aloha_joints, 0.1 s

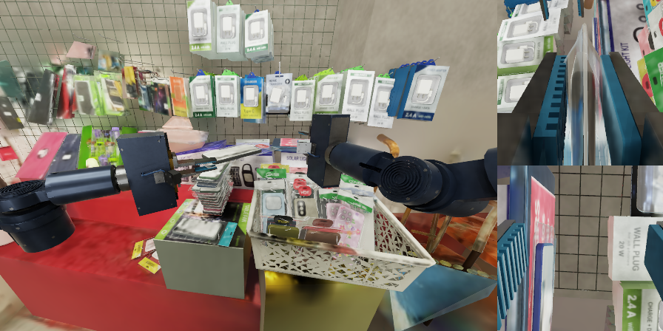R joints 63 95 108 99 16 -33 -108, 639 -150 568, 98 17 -7, 6 2 100, 44. L joints -24 42 10 -118 -14 6 -4, 504 97 545, 46 -89 0, 1 0 -100, 12. Torso joints 265. Base. Camera 138 3 690, 93 1 -38, 2 -100 0
[-0.411, 0.741, 0.170, -2.066, -0.236, 0.113, -0.064, 0.13, 1.104, 1.651, 1.892, 1.724, 0.286, -0.584, -1.889, 0.47, 0.265, 0.000, 0.000, 0.000]

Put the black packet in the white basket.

[-0.411, 0.741, 0.170, -2.066, -0.236, 0.113, -0.064, 0.00, 1.089, 1.619, 1.923, 1.764, 0.137, -0.623, -1.821, 0.49, 0.265, 0.000, 0.000, 0.000]
